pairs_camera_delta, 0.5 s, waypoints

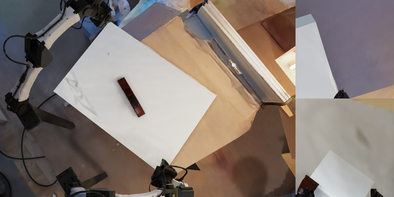R 60 285 1294, -8 -49 87, -55 75 37, 41. L -171 -371 1409, 45 3 89, 65 -70 -30, 0. Camera 1406, 0 -18 -98

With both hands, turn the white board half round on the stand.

R: position x=-29 y=+9 z=+0 rotation rx=-1.2 ry=-4.3 rz=+5.0 grip=-1 | L: position x=+35 y=-18 z=+15 rotation rx=+3.7 ry=+4.0 rz=-5.2
